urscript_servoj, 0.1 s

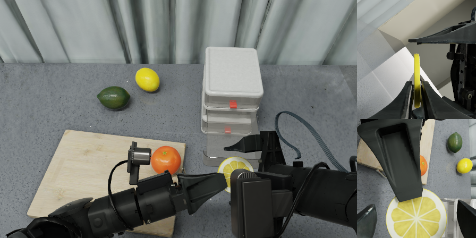R joints 34 65 -72 14 54 -73, 225 -78 235, 50 54 -68, 77 8 63, 74. L joints -41 79 -42 48 -51 -93, 220 -51 227, 31 -95 10, -59 -11 80, 5. Camera 2 4 653, 62 2 -78, 3 -100 0
servoj([0.5898, 1.1430, -1.2523, 0.2429, 0.9440, -1.2728]) # right
rq_move(77) # right
servoj([-0.7232, 1.3818, -0.7295, 0.8331, -0.8918, -1.6296]) # left
rq_move(243) # left

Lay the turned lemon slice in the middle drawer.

servoj([0.5921, 1.1405, -1.2540, 0.2420, 0.9465, -1.2693]) # right
rq_move(88) # right
rq_move(253) # left
